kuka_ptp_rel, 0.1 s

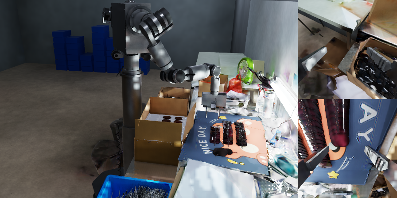R joints 122 -88 74 60 10 -90 -43, 394 -462 227, 0 0 -100, -83 56 0, 68. L joints -80 -90 107 -97 22 42 -24, 509 432 291, 75 1 -67, -1 -100 -3, 78. Torso joints 367. Base. Camera -557 -1800 923, 34 87 -34, 93 -37 0

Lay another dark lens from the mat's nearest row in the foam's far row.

R: PTP_REL {A1 1.66, A2 -0.19, A3 -0.15, A4 -5.44, A5 0.32, A6 3.69, A7 -0.81}
R: GRIP(66.7)
